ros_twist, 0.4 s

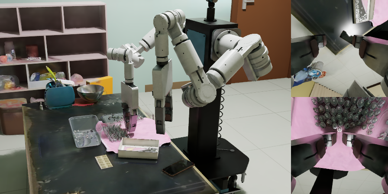R 446 -76 14, 0 1 -100, 9 -100 -1, 31. L 445 430 261, -7 -3 -100, -65 -75 7, 102. Camera 986 1676 887, -32 -88 -34, -94 34 0

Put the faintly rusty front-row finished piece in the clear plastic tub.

right_twist: {linear: {x: 0.020, y: 0.001, z: -0.017}, angular: {x: 0.00, y: 0.00, z: 0.00}}
right_gripper: {position: 0.029}
left_twist: {linear: {x: 0.000, y: 0.000, z: 0.000}, angular: {x: 0.00, y: 0.00, z: 0.00}}
left_gripper: {position: 0.102}
